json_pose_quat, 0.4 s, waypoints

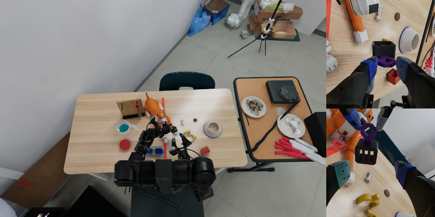R 271 -82 122, 96 26 0, 18 -65 73, 57. L 314 -37 139, 42 -61 -67, 19 -66 72, 24. Camera -122 -6 1276, 46 1 -89, -2 -100 -1
{"right": {"position": [0.271, -0.082, 0.122], "rotation": [0.195, 0.603, 0.367, 0.681], "gripper": 0.057}, "left": {"position": [0.314, -0.037, 0.139], "rotation": [0.372, 0.898, 0.172, 0.162], "gripper": 0.024}}

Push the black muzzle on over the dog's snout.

{"right": {"gripper": 0.058}, "left": {"position": [0.320, -0.038, 0.144], "rotation": [0.374, 0.895, 0.169, 0.171], "gripper": 0.000}}
